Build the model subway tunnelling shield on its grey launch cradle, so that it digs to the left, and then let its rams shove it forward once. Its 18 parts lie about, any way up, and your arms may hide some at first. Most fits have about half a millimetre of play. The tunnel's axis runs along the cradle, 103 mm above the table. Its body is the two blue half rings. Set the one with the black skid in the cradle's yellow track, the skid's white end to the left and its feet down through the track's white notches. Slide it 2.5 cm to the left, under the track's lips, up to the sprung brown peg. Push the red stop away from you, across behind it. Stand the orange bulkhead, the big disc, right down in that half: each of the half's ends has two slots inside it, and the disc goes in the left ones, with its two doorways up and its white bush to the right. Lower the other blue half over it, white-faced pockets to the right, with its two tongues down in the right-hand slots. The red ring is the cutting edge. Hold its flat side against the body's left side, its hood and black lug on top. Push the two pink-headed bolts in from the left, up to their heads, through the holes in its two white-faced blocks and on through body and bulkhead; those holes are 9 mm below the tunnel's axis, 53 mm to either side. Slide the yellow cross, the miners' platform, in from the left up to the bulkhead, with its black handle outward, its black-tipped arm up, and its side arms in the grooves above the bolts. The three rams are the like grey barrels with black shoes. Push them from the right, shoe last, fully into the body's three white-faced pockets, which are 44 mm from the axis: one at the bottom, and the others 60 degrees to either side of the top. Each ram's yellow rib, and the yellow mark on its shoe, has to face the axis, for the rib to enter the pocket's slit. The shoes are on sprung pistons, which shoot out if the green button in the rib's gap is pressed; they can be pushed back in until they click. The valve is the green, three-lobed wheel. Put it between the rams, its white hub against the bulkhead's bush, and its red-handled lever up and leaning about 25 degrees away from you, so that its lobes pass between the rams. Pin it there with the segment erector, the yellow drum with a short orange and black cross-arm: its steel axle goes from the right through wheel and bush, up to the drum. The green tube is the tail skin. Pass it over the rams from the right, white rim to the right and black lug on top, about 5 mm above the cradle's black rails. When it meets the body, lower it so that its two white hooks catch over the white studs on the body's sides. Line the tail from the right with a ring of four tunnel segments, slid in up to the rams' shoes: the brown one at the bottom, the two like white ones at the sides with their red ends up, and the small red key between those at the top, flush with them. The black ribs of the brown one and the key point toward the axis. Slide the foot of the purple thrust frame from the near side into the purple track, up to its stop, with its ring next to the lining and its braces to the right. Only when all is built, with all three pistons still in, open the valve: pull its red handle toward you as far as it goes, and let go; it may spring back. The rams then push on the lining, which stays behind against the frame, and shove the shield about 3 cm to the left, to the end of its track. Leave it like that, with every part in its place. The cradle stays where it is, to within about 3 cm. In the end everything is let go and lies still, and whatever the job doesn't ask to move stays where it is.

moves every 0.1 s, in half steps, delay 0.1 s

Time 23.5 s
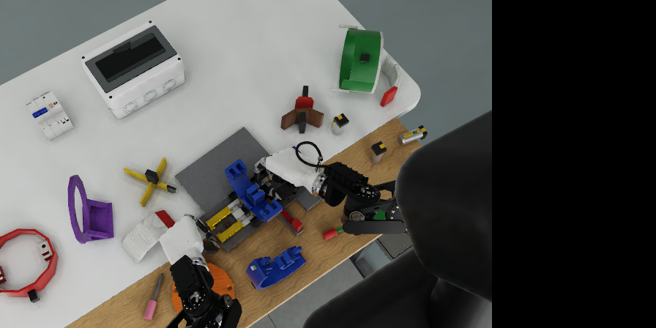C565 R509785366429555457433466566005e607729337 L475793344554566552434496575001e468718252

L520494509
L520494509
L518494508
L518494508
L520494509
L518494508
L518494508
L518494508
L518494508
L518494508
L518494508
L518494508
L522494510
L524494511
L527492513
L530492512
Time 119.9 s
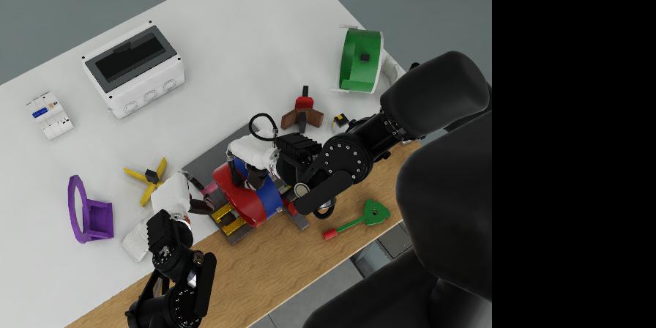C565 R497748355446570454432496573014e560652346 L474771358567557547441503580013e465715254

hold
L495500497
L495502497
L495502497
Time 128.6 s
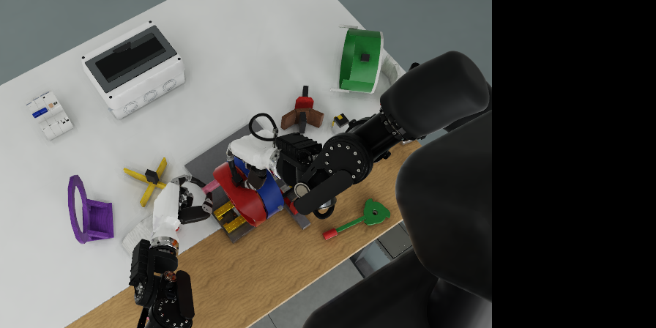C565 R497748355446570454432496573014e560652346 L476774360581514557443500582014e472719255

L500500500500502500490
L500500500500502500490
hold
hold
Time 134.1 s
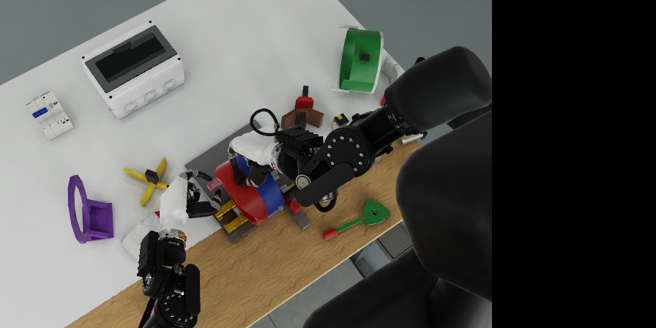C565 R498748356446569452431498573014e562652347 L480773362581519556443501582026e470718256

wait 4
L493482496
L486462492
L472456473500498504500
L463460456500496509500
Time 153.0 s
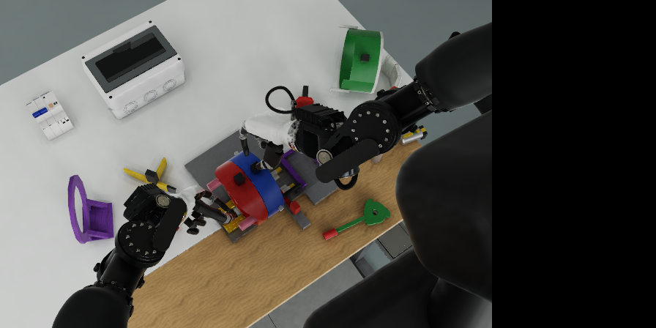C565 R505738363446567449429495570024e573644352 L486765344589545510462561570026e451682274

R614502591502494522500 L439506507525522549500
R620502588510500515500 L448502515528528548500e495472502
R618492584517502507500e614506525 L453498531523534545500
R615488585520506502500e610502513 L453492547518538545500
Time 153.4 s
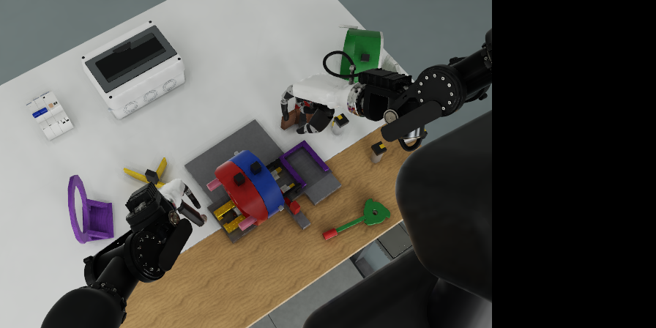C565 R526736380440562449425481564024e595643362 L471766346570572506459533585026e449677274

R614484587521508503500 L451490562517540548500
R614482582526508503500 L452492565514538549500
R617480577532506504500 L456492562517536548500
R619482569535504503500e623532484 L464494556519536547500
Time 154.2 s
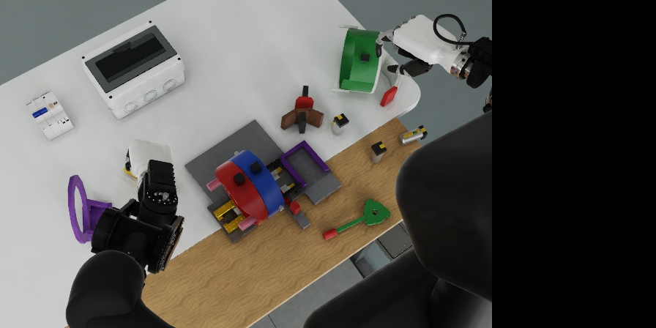C565 R569730410437575481428453551024e637652357 L451763367508600505499495600026e457676285

R577494543523506499500e562546466 L484510528509526528500
R576504536517508498500 L486516524506522526500
R548508517508504498500 L495530520504516518500
R524514502 L503540515501510510500
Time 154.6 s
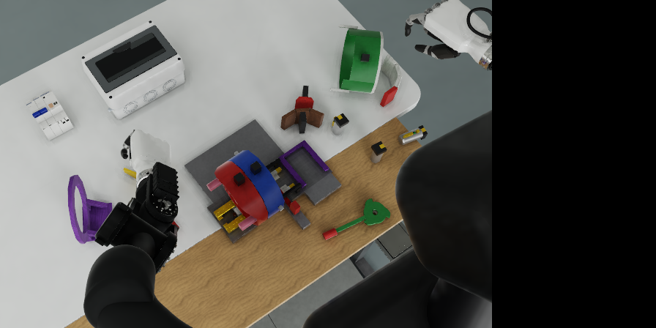C565 R582727419436577495430444544024e648660352 L446763373488599511517491598026e460679288

R504506497 L509532505499506502500
L512514502
L508502502
L508500502
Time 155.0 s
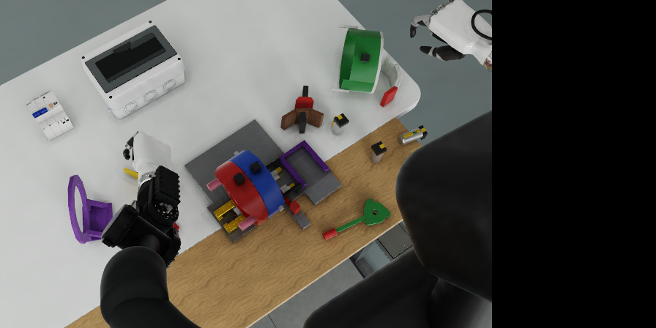C565 R584728419436577495430445544024e649660351 L446768374485598512520491598026e463684289

L508500502
L508500502
L508500502
L506500501
hold
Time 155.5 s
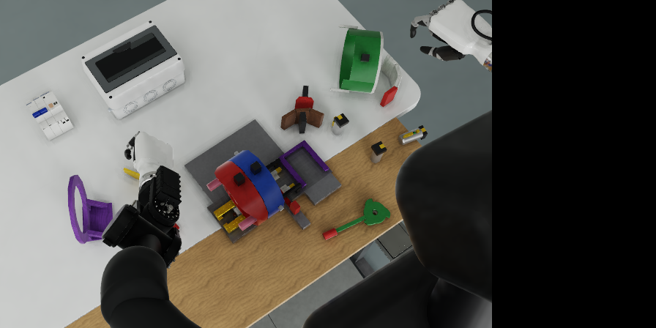C565 R584728419436577495430445545024e649660351 L446768374486598512520491598026e463684289

hold
hold
L498512503501500503500
L497526505
L498538499
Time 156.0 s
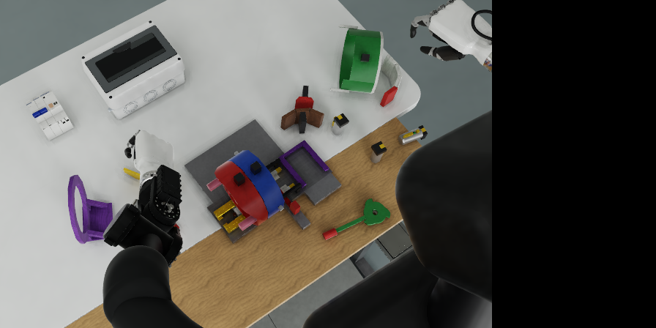C565 R584728419437577495430445545024e649660351 L446768375485598513520490597026e464686289

L500540496
L500534496
L502528497
L502516497
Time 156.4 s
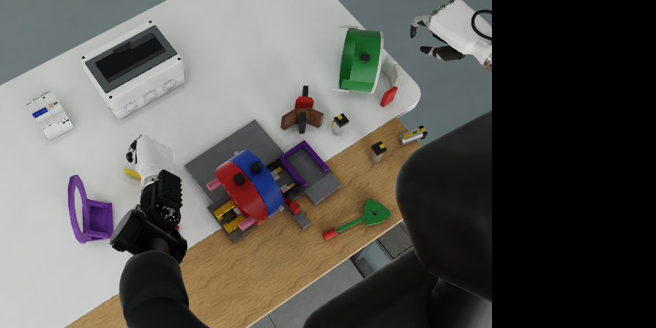C565 R584728419437577495430445545024e649660351 L446774375485598513521491597026e468692289

L502508497
L499504497
L499504497
L499504497
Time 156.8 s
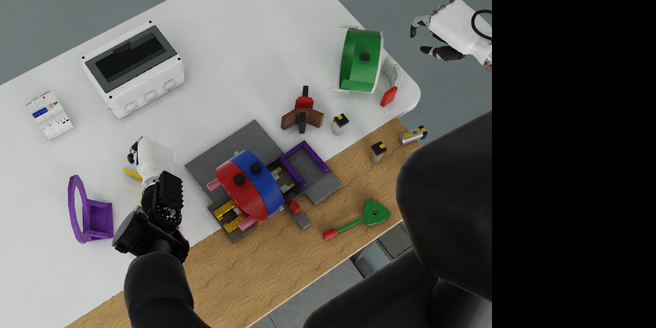C565 R584728419437577495430445545024e649660351 L446775375485598513521491597026e469693289

L499504497
hold
L499502497500500500472
L499500497500500500471
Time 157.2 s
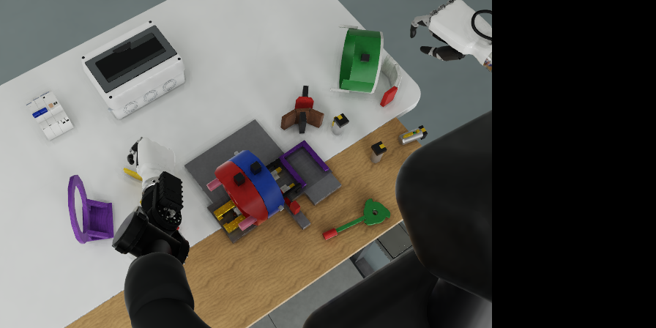C565 R584728419437577495430445545024e649660351 L446776375485598512521491597020e469694289

L498500499500500500491
L496500500502500501491
L497500501502498501491
hold
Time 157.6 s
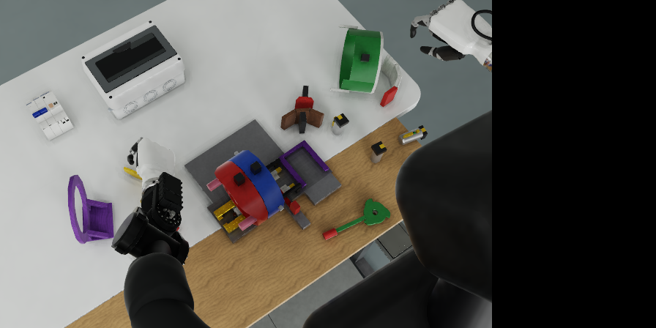C565 R584728419437577495430445545024e649660351 L446776375485598513521490597013e469694289

hold
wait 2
L503480499
L503458499
L491432495500494491491
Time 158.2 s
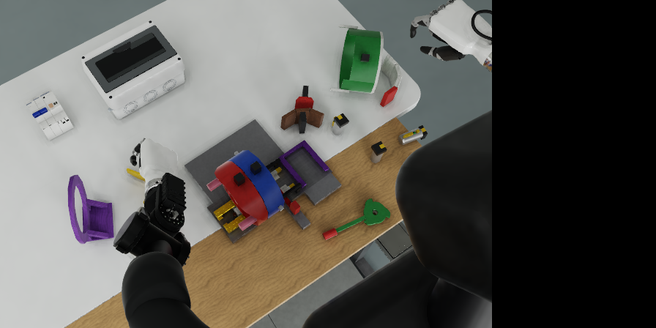C565 R584728419437577495430445545025e649660351 L448775374486598512520491597013e467691289

L486420488501488482491
L493430475504480468491
L502444464506472457491
L508464454503470449491
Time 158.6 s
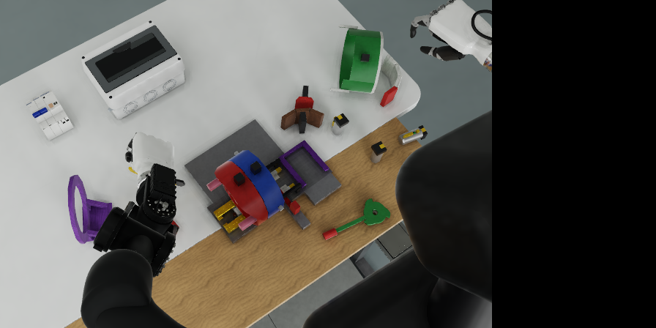C565 R584728419437577495430445545025e649660351 L450763370504599512509488599013e458679285

L511470451503468446491
L511482447504468447491
L512492442505468446491e462512424
L511500440506468444491e468524422
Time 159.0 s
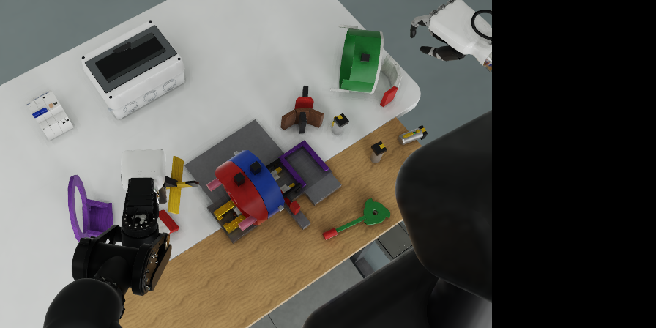C565 R584728419437577495430445545025e649660351 L455759361538590520482486597013e449676274

L507508438505466446491
L510512441505468446491
L516514447508468445491
L518520448505468446491
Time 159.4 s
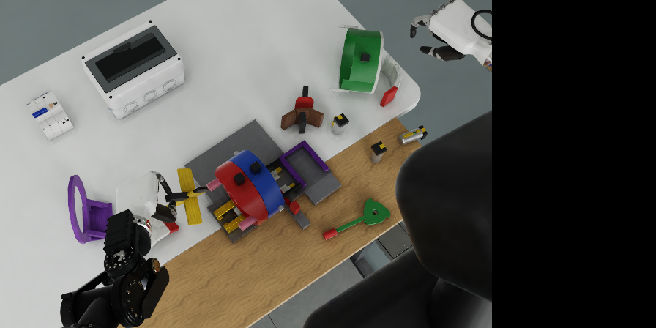C565 R584728419437577495430445545025e649660351 L459761350565567536457493590013e445681261

L521524450503472449491
L519524458505474455491
L520524461505476459491
L525522473504480463491
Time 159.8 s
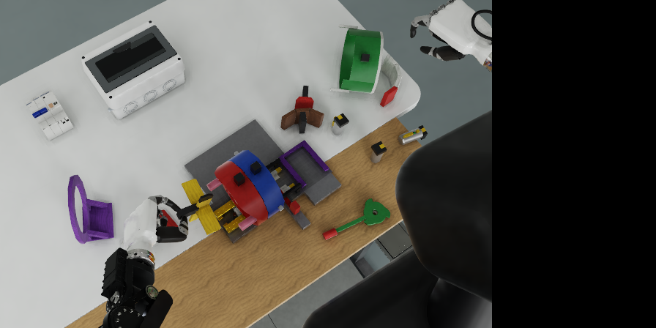C565 R584728419437577495430445545025e649660351 L465765342576538552441507580013e445688251

L526518482504482468491
L532514500503488479491
L538512510501492487491
L524506511501496494491e512524500
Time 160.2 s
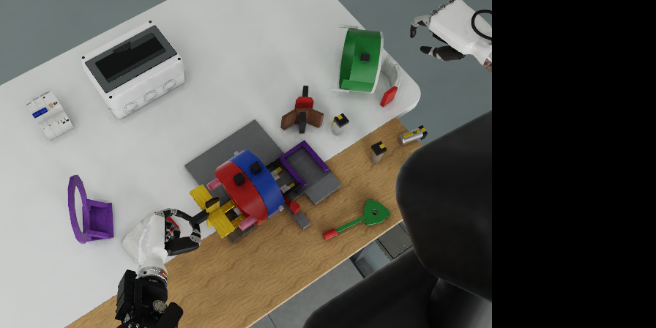C565 R584728419437577495430445545025e649660351 L472768340576522561435517574013e448694248

L510504503e507514495
L498508495
L497506498
L497504498
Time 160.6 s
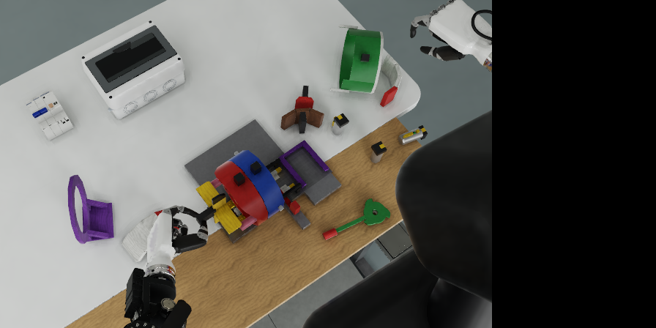C565 R584728419437577495430445545025e649660351 L475768341576520562435518574013e449697248

L497502498
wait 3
L506502506
L516502512
L524500518503500499491
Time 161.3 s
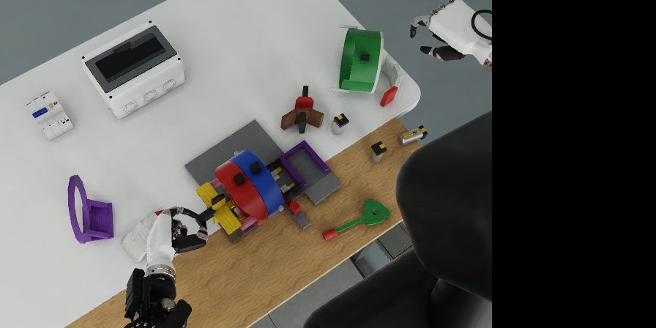C565 R584728419437577495430445545025e649660351 L475769341575521562434519573013e449697248

L526498519504500497491
L524498518
L524500518504500497491
L517496514e512518500
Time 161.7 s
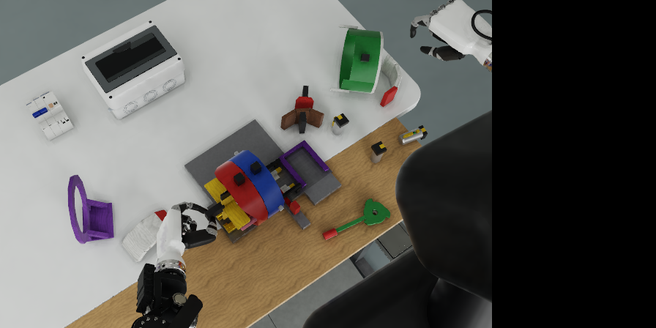C565 R584728419437577495430445545025e649660351 L479770344575519563434518573013e451700250

L512496507e509516491
L509502500
L509498505
L507498508
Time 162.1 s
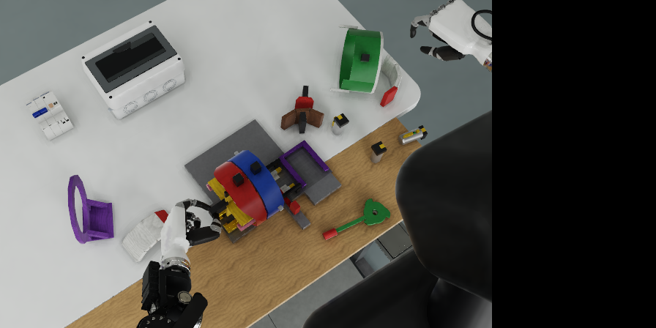C565 R584728419437577495430445545025e649660351 L481769346575518563434518573013e452702250

L505500507
L506500506
L507498504
L509496505
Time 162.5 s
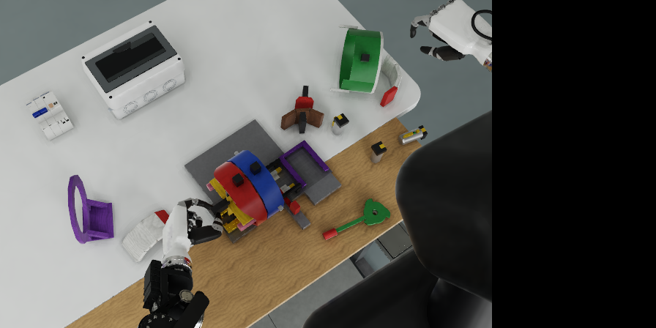C565 R584728419437577495430445545025e649660351 L481770346575518563434518573013e453703250

L509496505e507512492
L509496505e508512491
L509500500
L507498504
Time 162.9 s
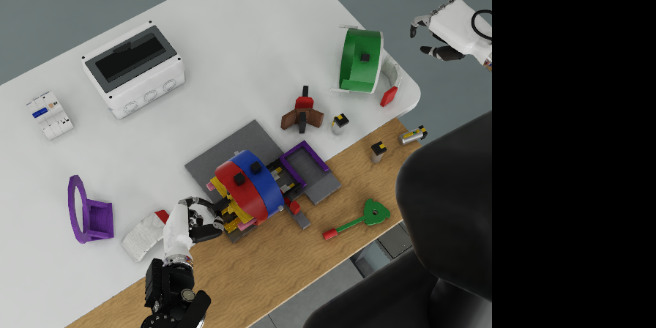C565 R584728419437577495430445545025e649660351 L482769347575518563434518573013e454704249

L504500505
L503498504
L503498504
hold
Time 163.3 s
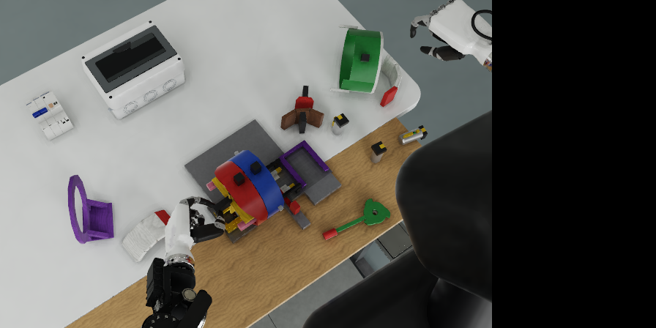C565 R584728419437577495430445545025e649660351 L483769347575518563434518573013e454704250

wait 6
L503500499500500500509
hold
L503500502
L506500506
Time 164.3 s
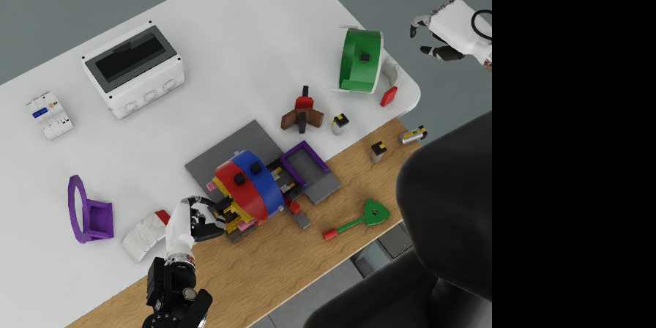C565 R584728419437577495430445545025e649660351 L483769347576518563435518574013e454704250

L506502506
L506504506
L505504503
L506504501e508512493
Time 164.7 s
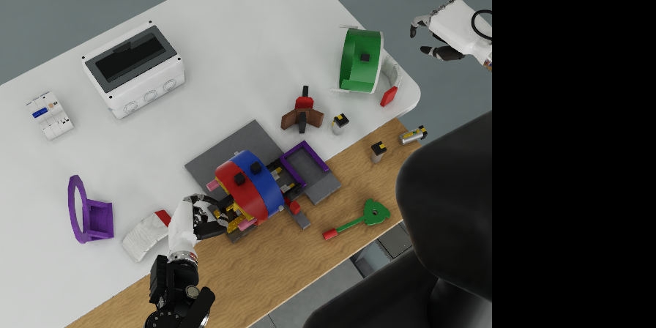C565 R584728419437577495430445545025e649660351 L484769348576518563435518574013e455705251

L506502501e509512491
L508504498
L509502500
L505500503
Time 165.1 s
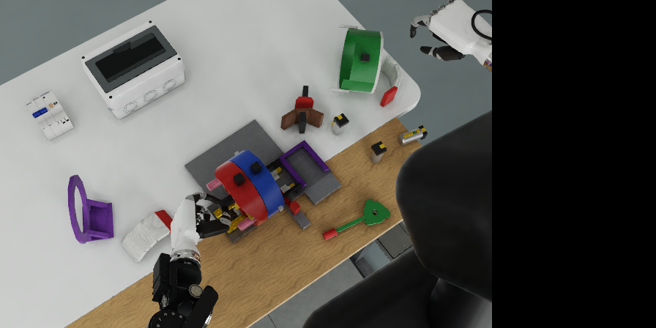C565 R584728419437577495430445545025e649660351 L485769349576518563435518574013e456707250

L507500504
L506502506
L506502506
L505504503
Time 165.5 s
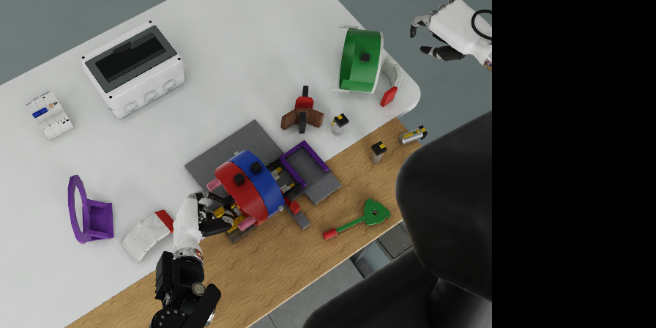C565 R584728419437577495430445545025e649660351 L486769350576518563435518574013e456707251

L503502502e508512493
L504502500e509512491
L505504496
L504502497
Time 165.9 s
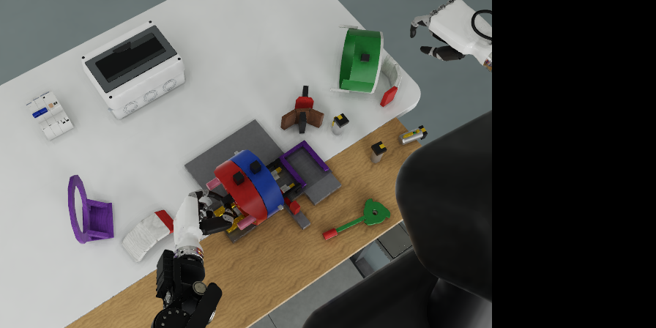C565 R584728419437577495430445545025e649660351 L486769351575518563434517574013e457708250

L504502497
L504502497
L504502497
L504502497
L504502497
L503502499
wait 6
L503502499500500500521
L500502500499500502521
L499502502499500502511
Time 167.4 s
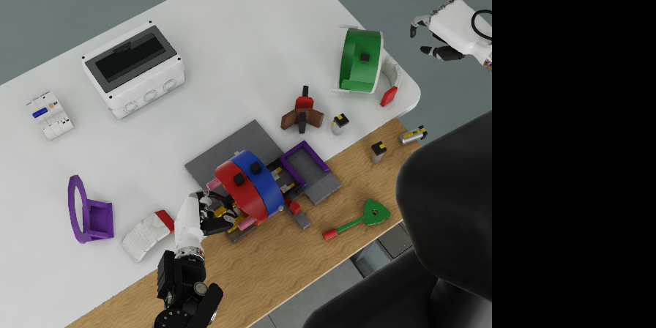C565 R584728419437577495430445545025e649660351 L487770350576518563434518573020e458709250

L492498502
L495498502
L495498502
L495498502
L496500500
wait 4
R505516498490504497510 L483496486
R514532496481508494510 L467492472
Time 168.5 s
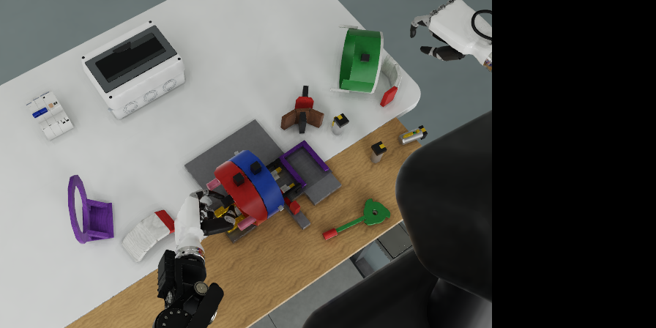C565 R584729419437577494430446546026e649660351 L486769350575519563434517573024e457708250

R519548490471512491507 L444486457
R525562484466516488500 L431480447501500503500
R532582476465522489500 L409466442502498517500
R537600470462526490500 L397456438503496527500
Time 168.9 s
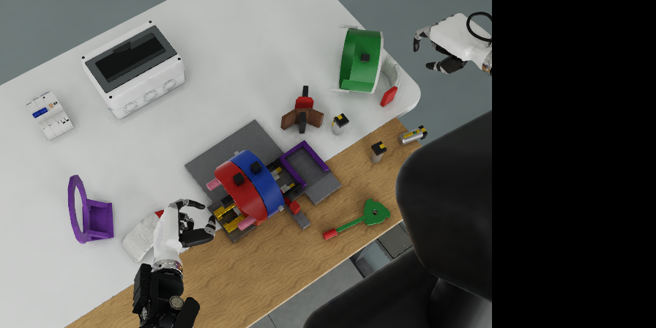C565 R589740416441579484432462563031e648661352 L476765342575519563434515574024e452702242

R543616464458524488500 L386442441506494533500
R543616464459522486500e479536525 L385438440505492537500
R538608464462522486500e478540522 L385434440503490536500
R537600463464524487500 L385432440499490534500
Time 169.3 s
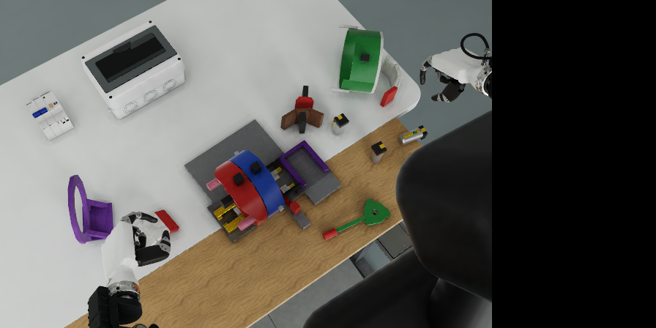C565 R597761410444578472444488582031e644665357 L454753331566533567430496571024e447688230

R522586469470520488500 L387432439498490536500e501424441
R509574475478516490500 L389428440500492537500e508428445
R496560482488508493500 L402446434497490535500
R490552485493502496500 L405444440497490535500
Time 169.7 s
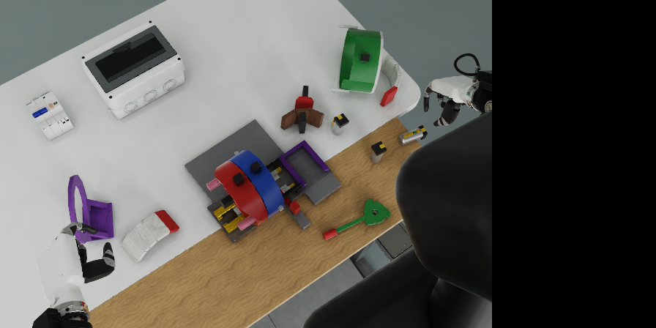C565 R602777405445576466456508589031e638672361 L431737321552547572428478566024e447673220

R491530492 L416446453496492532500
R496512495 L422450459497492530500
L434458466497492526500
L445464471497494521500
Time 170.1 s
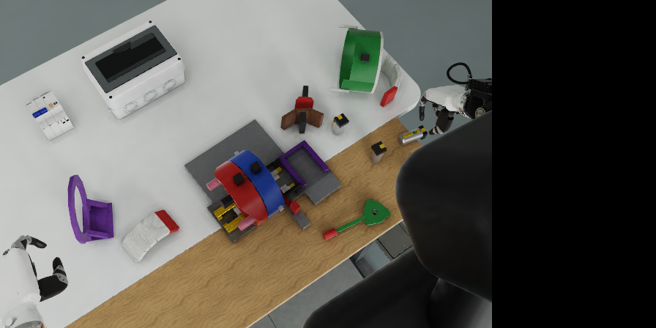C565 R601782403446576464456511589031e635676363 L415725311536558573431463562024e448662216

L468482484498496512500
L490494494
hold
hold
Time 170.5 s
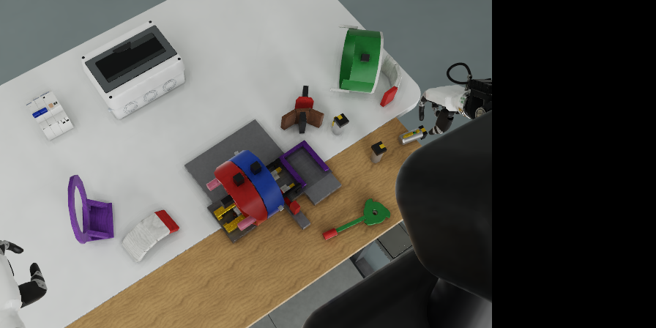C565 R601782403446576464456511589031e635676363 L409721309529561573433459561024e449659215

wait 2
R495512497
R490524497502502501500
R488532493
R489532491
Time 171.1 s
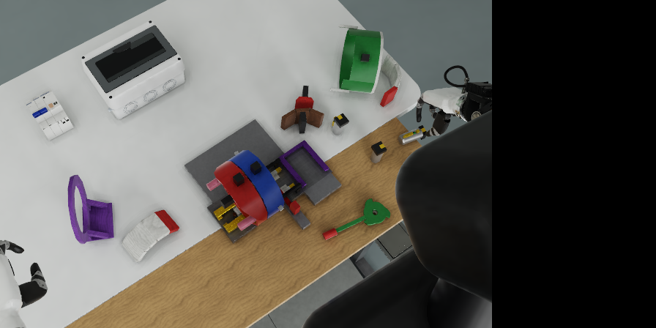C565 R599785403445576466457510590032e634678363 L409721309529561573433459561025e449659215

R491526492
R492520493
R497512496
R499504497
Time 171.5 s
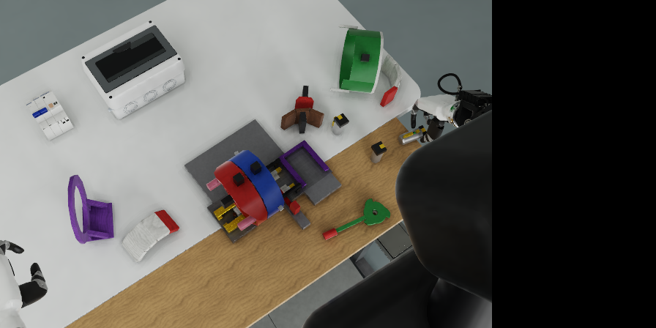C565 R598790402445576465457510590032e631682364 L409721309530561573433459561025e449659215

hold
hold
R500500500500500500465
R500500500500500500465
